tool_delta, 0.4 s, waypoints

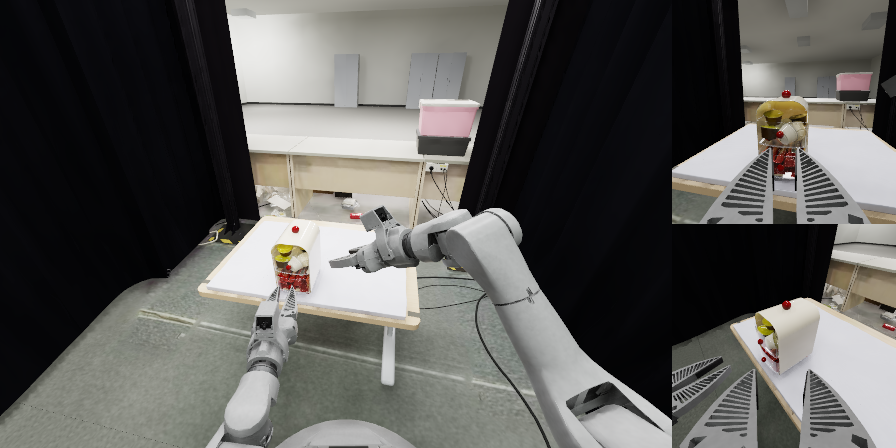R 18 442 587, -54 59 60, 74 0 67, 64. L -143 534 556, 0 10 99, 100 0 0, 29. Base. Camera 684, 0 50 87, 100 0 0

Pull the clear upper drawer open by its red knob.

R500500500500500500501 L500500500500500500501 B519491508
